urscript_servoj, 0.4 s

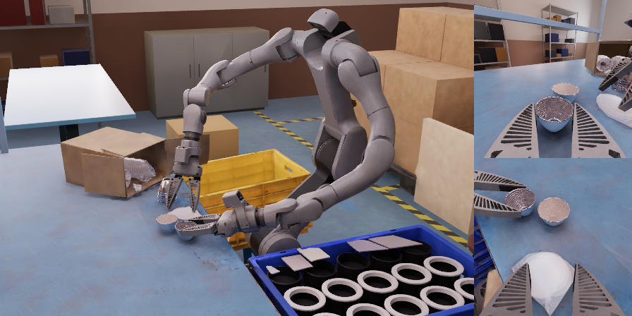R joints -12 -36 -77 -96 68 -56 -4, 549 27 29, 29 41 -87, 82 -57 0, 83. L joints 81 39 11 -83 -30 -10 -28, 572 204 42, 79 -56 -26, -58 -82 1, 71. Camera 968 1747 857, -32 -88 -34, -94 34 0
servoj([-0.2021, -0.6290, -1.3374, -1.6677, 1.1896, -0.9852, -0.0742]) # right
rq_move(79) # right
servoj([1.4160, 0.6737, 0.1906, -1.4496, -0.5316, -0.1737, -0.4956]) # left
rq_move(105) # left

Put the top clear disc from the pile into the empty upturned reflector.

rq_move(125) # right
rq_move(116) # left
